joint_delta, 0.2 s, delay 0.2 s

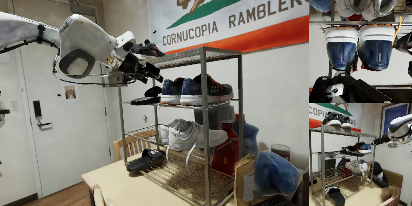R joints -7 -30 -7 -139 39 166 -48, 556 -154 529, 87 -2 -49, 3 100 0, 88. Camera 84 -655 524, 68 73 -12, 73 -68 -7

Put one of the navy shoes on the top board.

R509511497514499491494501
